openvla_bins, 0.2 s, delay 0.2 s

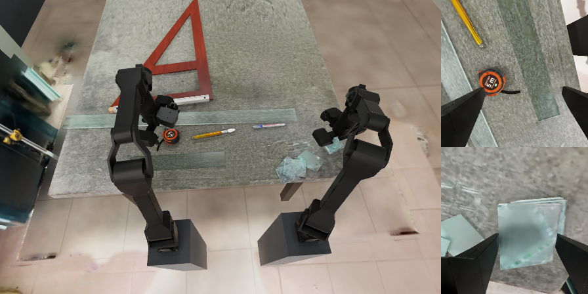R 428 -21 914, 2 49 87, 94 -30 15, 58. L -199 -51 819, 15 51 85, -27 84 -46, 86. Camera 848, -2 -48 -88

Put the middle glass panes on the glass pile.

126 128 128 128 129 129 138 128 128 128 128 128 128 255
